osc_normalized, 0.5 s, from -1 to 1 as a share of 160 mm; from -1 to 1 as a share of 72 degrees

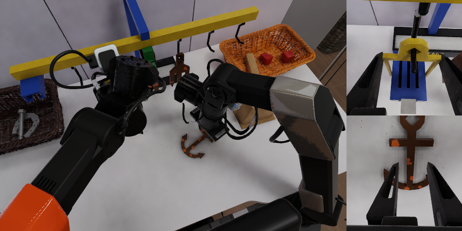R 293 -128 48, 0 0 -100, -95 -31 0, 32. L 432 66 228, 86 1 -51, 2 -100 2, 65. Camera 89 50 655, 43 -16 -89, -34 -94 0

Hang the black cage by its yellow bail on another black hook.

[0.000, 0.000, 0.000, 0.000, 0.000, 0.000, 0.36, 0.001, -0.001, -0.013, -0.006, 0.001, -0.001, -0.29]
